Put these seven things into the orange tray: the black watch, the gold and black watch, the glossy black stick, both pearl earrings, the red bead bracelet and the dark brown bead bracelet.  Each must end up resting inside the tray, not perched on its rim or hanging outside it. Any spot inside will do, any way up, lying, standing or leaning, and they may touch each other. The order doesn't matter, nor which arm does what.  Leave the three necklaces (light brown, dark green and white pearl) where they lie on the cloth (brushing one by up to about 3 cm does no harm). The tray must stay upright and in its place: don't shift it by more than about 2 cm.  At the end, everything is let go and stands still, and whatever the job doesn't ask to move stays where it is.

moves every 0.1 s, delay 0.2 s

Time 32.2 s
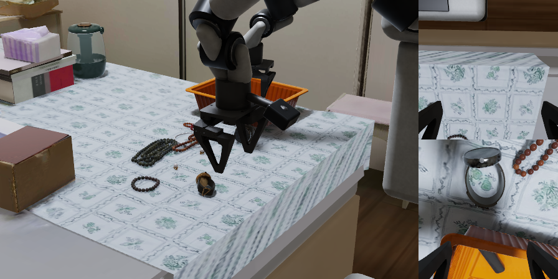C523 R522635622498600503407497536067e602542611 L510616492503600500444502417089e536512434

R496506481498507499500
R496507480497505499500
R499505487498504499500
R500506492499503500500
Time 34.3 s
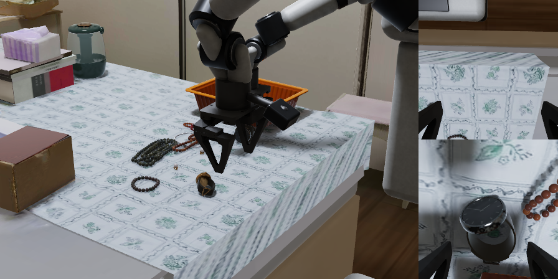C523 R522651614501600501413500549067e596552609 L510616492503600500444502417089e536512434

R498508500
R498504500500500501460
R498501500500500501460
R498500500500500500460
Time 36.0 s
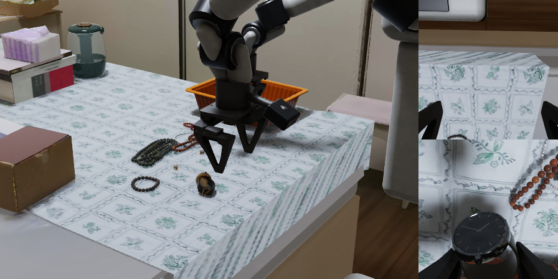C523 R519639614498600501412498548046e598547610 L510616492503600500444502417089e536512434

R504500500
R504500500
R503500500
hold
hold
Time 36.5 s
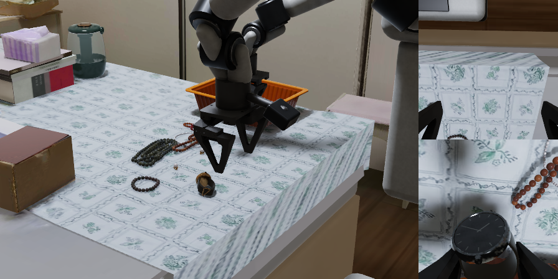C523 R520639614499600501413499549046e598546610 L510616492503600500444502417089e536512434

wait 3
R500494503
R500488506
R498484518500502500490
R496484528500504501490
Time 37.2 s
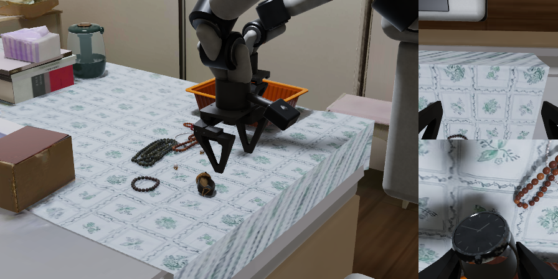C523 R521638615500600501413500549046e599546610 L510616492503600500444502417089e536512434

R494488536500506501490
R497493539501507500490
R497498537500507500490
R495500534500506501490
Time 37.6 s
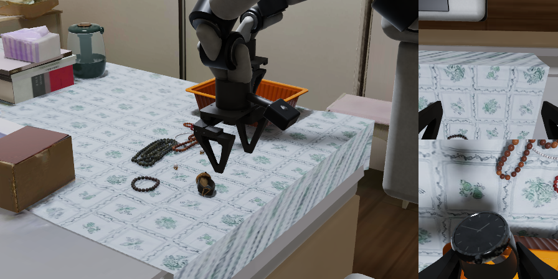C523 R520632628501600501418500557046e599544610 L510616492503600500444502417089e536512434

R494503532500505501490
R495506532500505500490
R495512530500506500490
R495518528500506500490
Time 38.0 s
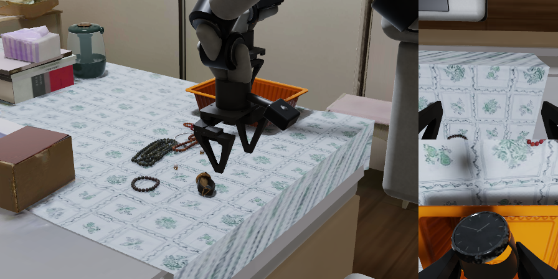C523 R519631642500600501424499564046e596546610 L510616492503600500444502417089e536512434

R496528519499505499490
R496533512499504499490
R496526503
R496522498
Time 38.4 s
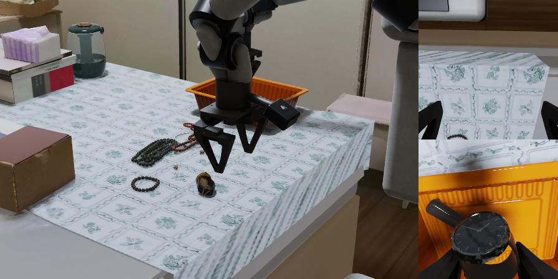C523 R519639654500600501430499572046e589552607 L510616492503600500444502417089e536512434

R496519500500500501490
R497519501
R498519499
R498515498
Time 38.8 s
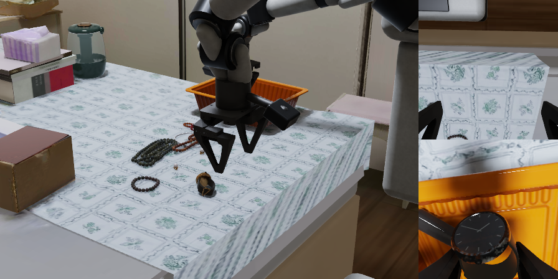C523 R518645654500600500431500573046e584556605 L510616492503600500444502417089e536512434

R497512498
R497510499
R498510499
R498510498
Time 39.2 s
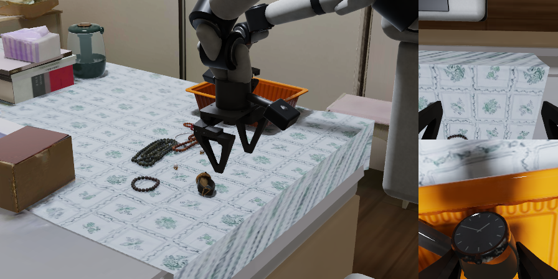C523 R518649655501600500431500573046e582559604 L510616492503600500444502417089e536512434

R498510498
R498510498
R498508498
R498506498500500500514
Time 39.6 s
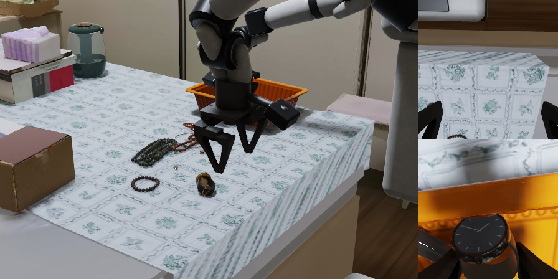C523 R518652655500600500431500573046e581560603 L510616492503600500444502417089e536512434

R498504498500500500513
R498503498500499500512
R499503498
R499504498
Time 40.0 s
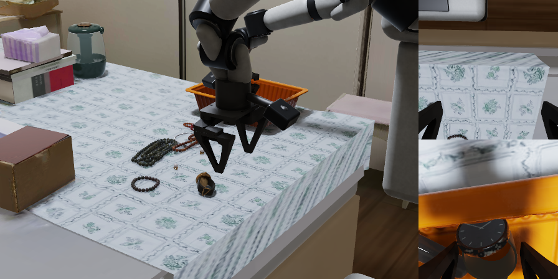C523 R518652655500600500432500573057e580561602 L510616492503600500444502417089e536512434

R500504498
R500503498
hold
hold
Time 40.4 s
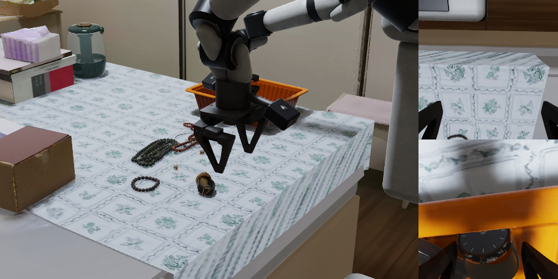C523 R518653654501600500431501573057e580561602 L510616492503600500444502417089e536512434

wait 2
R500493501
R500486501
R499473502501499500500
R500461506
R500459500501497500500
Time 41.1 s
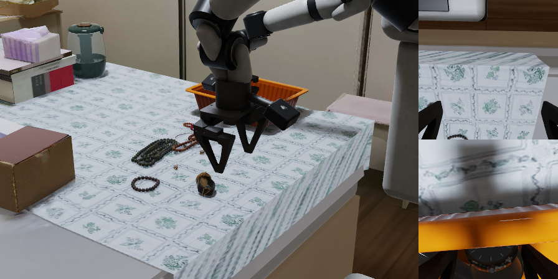C523 R517650652500600500429501571057e582559603 L510616492503600500444502417089e536512434

R501462494500495500500
R500474482500494500500
R499483475500494500500
R497492469500493499500
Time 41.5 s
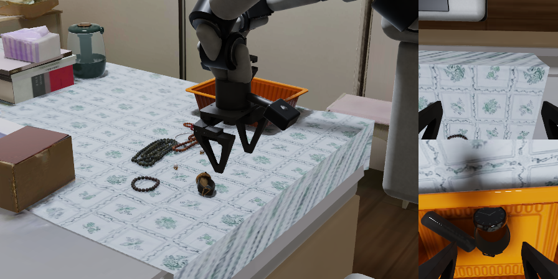C523 R516637649499600501424499566057e588552607 L510616492503600500444502417089e536512434

R496496468500492499500
R495497468500492500500
R495497468500492501500
R495497469501493500500
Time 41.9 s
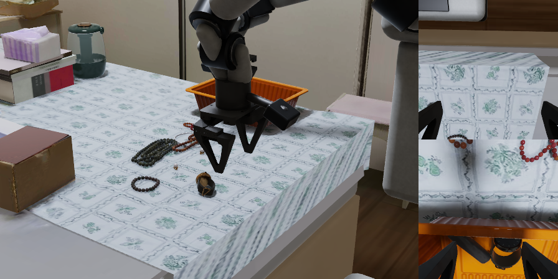C523 R514636634501600500417501555057e592549608 L510616492503600500444502417089e536512434

R495497468501492500500
R494497467500491500500
R493497466500491500500
R494498467500492500500
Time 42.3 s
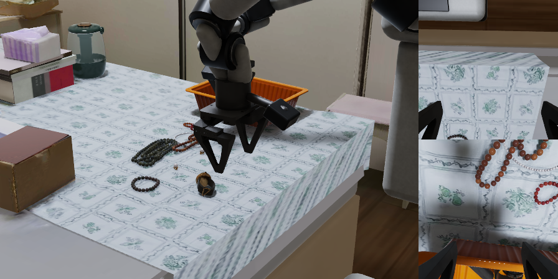C523 R512635621500600500410500544057e592548608 L510616492503600500444502417089e536512434

R492497464500490501500
R491497463501490501500
R491497466501490500500
R491497465501490500500
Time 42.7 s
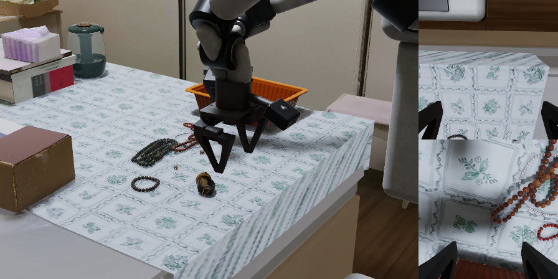C523 R510636608501600499406501533057e591547607 L510616492503600500444502417089e536512434

R492497465501490500500
R493498463501489500500
R492498464501490500500
R493498464501490500500
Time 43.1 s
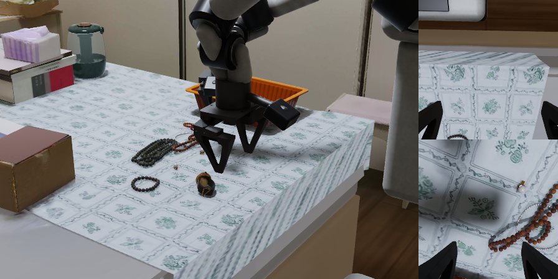C523 R507635594500600500402500520057e588547605 L510616492503600500444502417089e536512434

R493498464501490500500
R494498464500490500500
R494498464500490499500
R494498464501490499500
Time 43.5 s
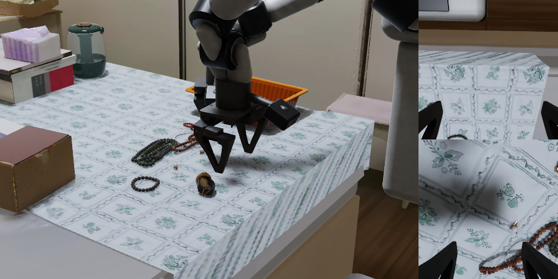C523 R504636580499600500400499506057e583548603 L510616492503600500444502417089e536512434

R494499463501490499500
R494500463501491500500
R494501463501491500500
R495504464501492499500
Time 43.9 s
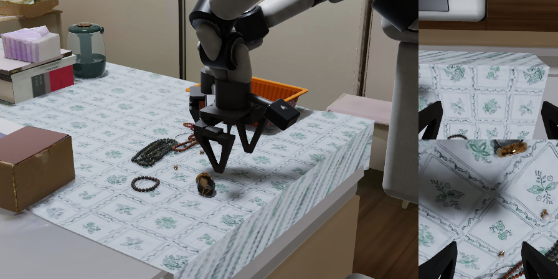C523 R501636566499600500400499493057e577550599 L510616492503600500444502417089e536512434

R495506466500492499500
R498506480500495499500
R499508485501496499500
R499510486501497499500
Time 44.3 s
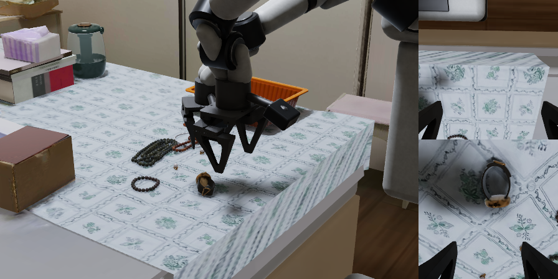C523 R499637553499600499401499483057e572552594 L510616492503600500444502417089e536512434

R500510483500496499500
R500508485500496499500
R499506493
R500507496
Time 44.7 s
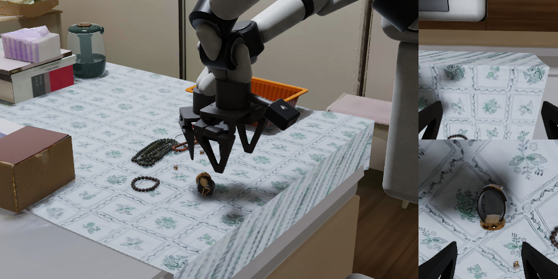C523 R498640548499600500402499479057e570554591 L510616492503600500444502417089e536512434

R501508497
R501508497
R501507497501498499500
R501506497
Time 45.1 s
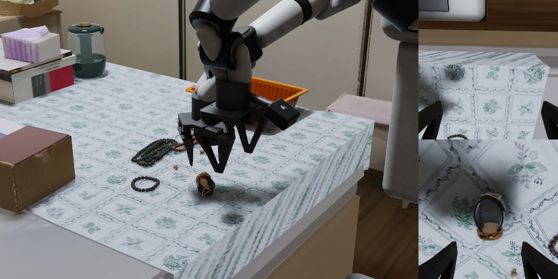C523 R498642546500600500402500478057e568556590 L510616492503600500444502417089e536512434

R501506498
R501506498
R500505499
R500503499
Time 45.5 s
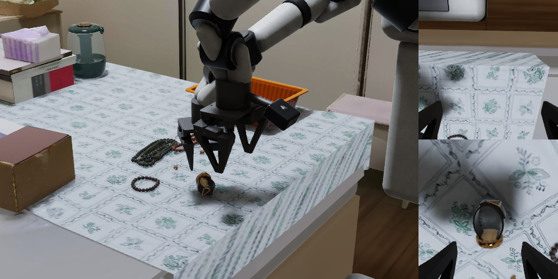C523 R498644546500600501403500477057e568557589 L510616492503600500444502417089e536512434

hold
hold
hold
R500505500500499500500
R500510500500498500500
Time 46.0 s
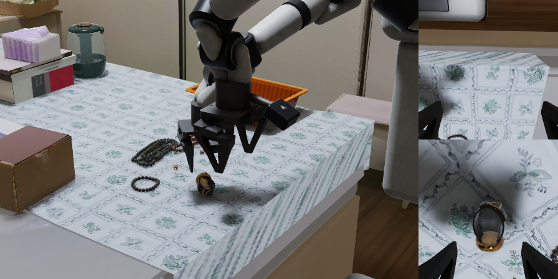C523 R498645546500600501403500477057e568558588 L510616492503600500444502417089e536512434

R501516501500497500500
R501520500500496500500
R501518499
R500515498
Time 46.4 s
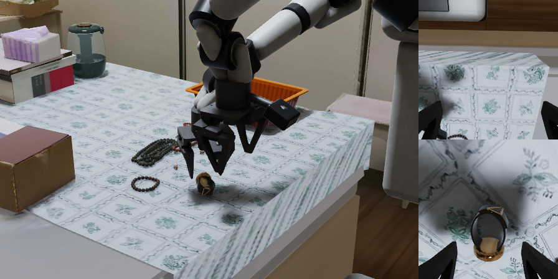C523 R498650546500600501404500473057e567560587 L510616492503600500444502417089e536512434

R499510498
R500508499
R501504500500500500460
R500501500500500500460
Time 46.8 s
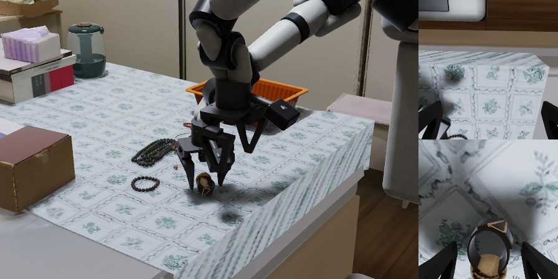C523 R498655546500600501404500472057e567563586 L510616492503600500444502417089e536512434

R500500500500500500460
R500500500500500500467
R500500500500500500468
R499500500500500500469
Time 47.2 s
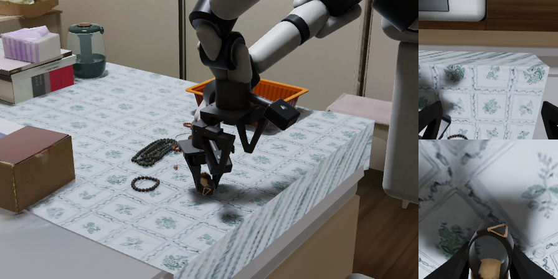C523 R498655546500600501404501472033e567563586 L510616492503600500444502417089e536512434

hold
R500494500
R500488500
R501474500
R501464504
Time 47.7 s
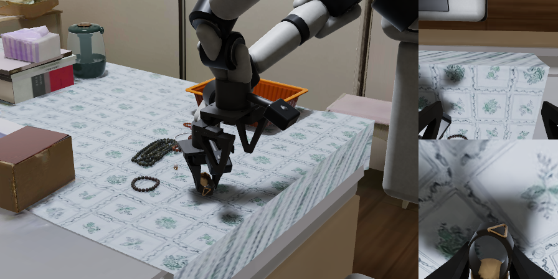C523 R498654544499600500404500471033e567562587 L510616492503600500444502417089e536512434

R499464507
R499470507
R502484505
R502493504
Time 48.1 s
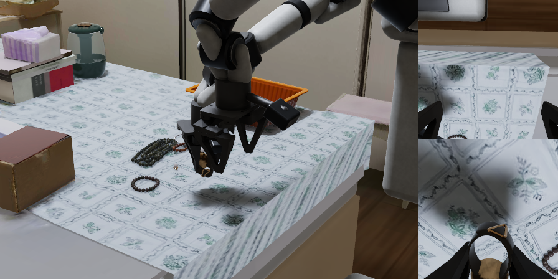C523 R497642544499600500405499470033e568557589 L510616492503600500444502417089e536512434

R502499503
R502499503
R502499503
R501498503
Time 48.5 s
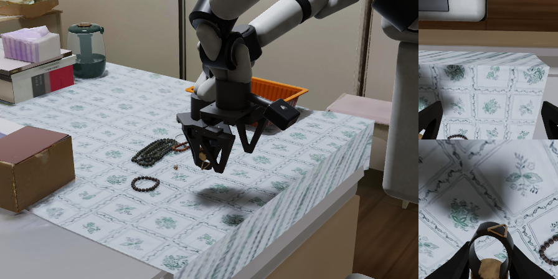C523 R497640544499600500404499471033e568555589 L510616492503600500444502417089e536512434

R500498501
hold
hold
hold
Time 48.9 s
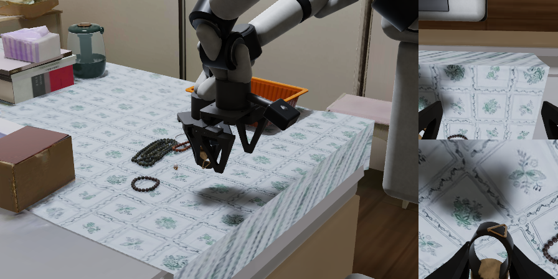C523 R498640545500600501404500472033e568554590 L510616492503600500444502417089e536512434

R502496504
R503492509
R507491522500504500490
R511492532500507500490
R513496537500508500490
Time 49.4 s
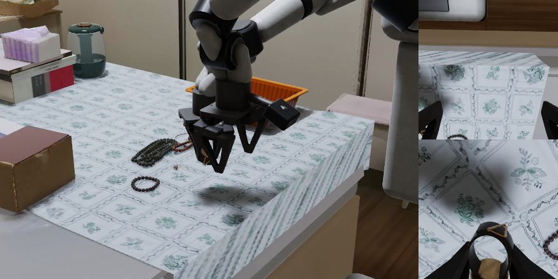C523 R499637548500600500404500473033e571553592 L510616492503600500444502417089e536512434

R512498539501509501490
R511498537501509501490
R512499536500509501490
R511499536500509501490
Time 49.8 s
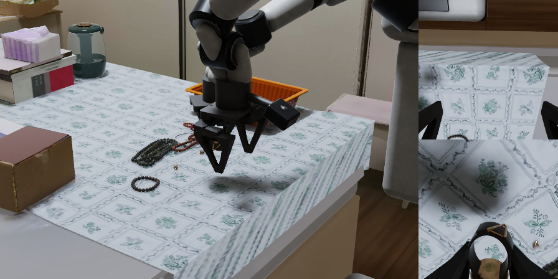C523 R505636562501600501401501484033e578549599 L510616492503600500444502417089e536512434

R512500537500509501490
R512500537500510501490
R512500536500510501490
R512501536501510501490
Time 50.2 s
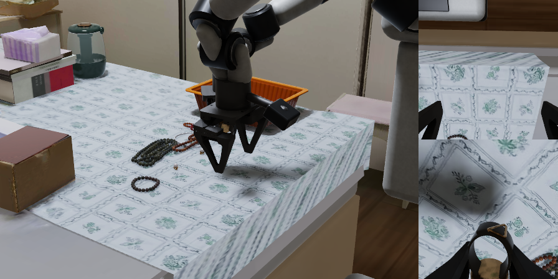C523 R510636575501600500400501496033e586547604 L510616492503600500444502417089e536512434

R512501536501510501490
R512501536500510501490
R512501536500510501490
R513502535500510500490
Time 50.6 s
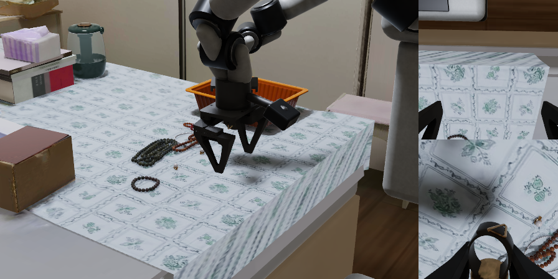C523 R514635589500600501400500510033e593545607 L510616492503600500444502417089e536512434

R514504534500510500490
R514504535500511500490
R514504538500511500490
R514503537500511500490
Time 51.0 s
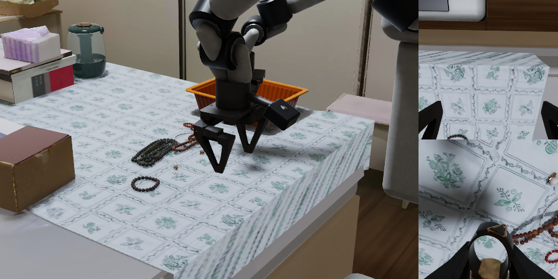C523 R519634601500600501403500523033e599544610 L510616492503600500444502417089e536512434

R515503537500511501490
R515504536500510501490
R515505537500510500490
R515504536500510500490
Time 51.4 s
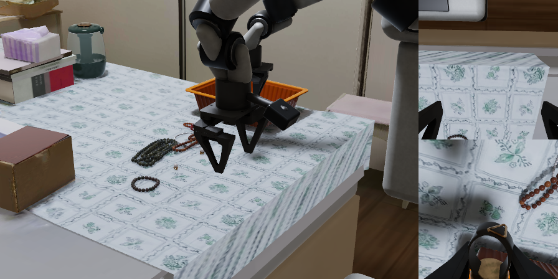C523 R524634616500600501407500537033e603543611 L510616492503600500444502417089e536512434

R514503534500510500490
R515504535500509500490
R515506535500509500490
R516508534500509500490
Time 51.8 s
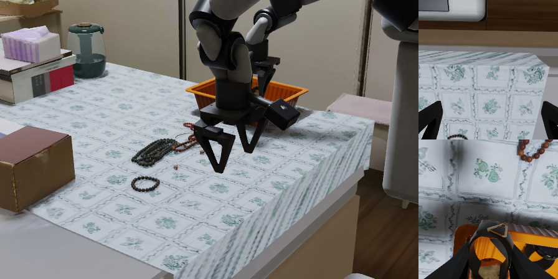C523 R529634629500600501413500549033e607543612 L510616492503600500444502417089e536512434

R516510534499509500490
R515513533499508500490
R515516533500508500490
R514521528500508499490
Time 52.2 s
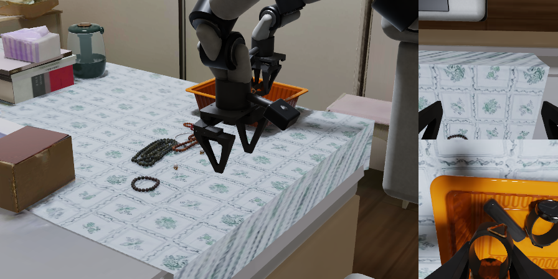C523 R533636643500600501420499560033e608545613 L510616492503600500444502417089e536512434

R512524524500506499490
R506519513500503500490
R502519506
R500519506500500501490
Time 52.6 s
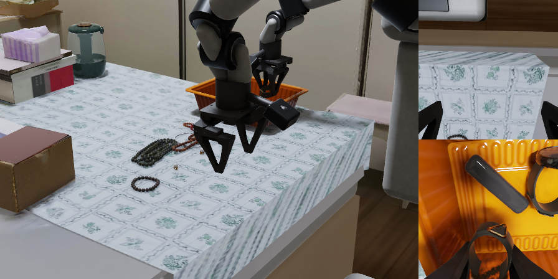C523 R540642653501600500427501569033e607549613 L510616492503600500444502417089e536512434

R501520506
R503518504501500500490
R501514502
R499511502
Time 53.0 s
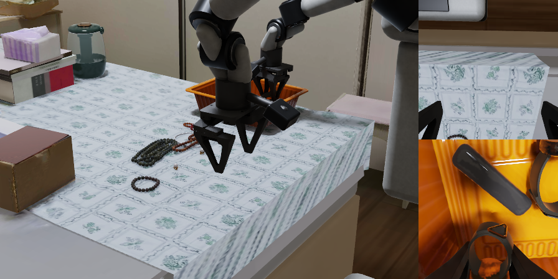C523 R540648656500600500428501569033e606553613 L510616492503600500444502417089e536512434

R499510502
R500510500
R500510500
R499510501
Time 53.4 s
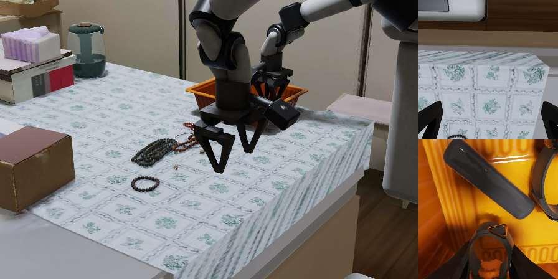C523 R540650656500600500428500570033e605555612 L510616492503600500444502417089e536512434

R499510501
R499508500
R500506499500499500514
R500504500501499500513
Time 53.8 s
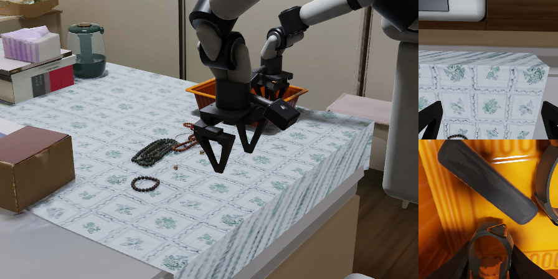C523 R540653656500600500428500570033e604556612 L510616492503600500444502417089e536512434

R500504500501499500512
R500504500
R500504500
R500503499
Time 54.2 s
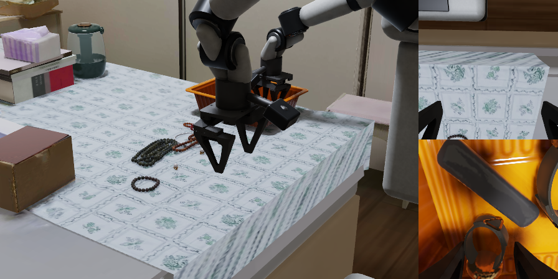C523 R540653656500600500428500569044e604556612 L510616492503600500444502417089e536512434

R500502500
R500501500
hold
hold
